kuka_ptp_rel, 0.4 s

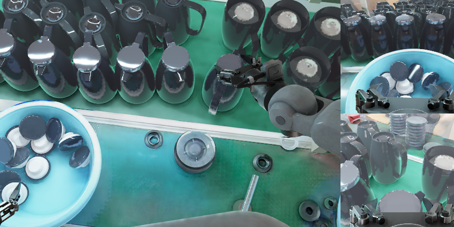R joints 36 15 -99 113 96 -6 23, 561 -271 209, 75 21 -63, 26 -96 -1, 85. L joints 116 -68 -73 -135 -23 33 31, 304 350 231, 80 -18 -57, -25 -97 -4, 89. Camera 109 -38 1087, 34 -5 -94, -14 -99 0

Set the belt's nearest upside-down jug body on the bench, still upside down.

R: PTP_REL {A1 0.11, A2 0.06, A3 0.14, A4 0.14, A5 0.40, A6 -0.32, A7 0.48}
R: GRIP(89.4)
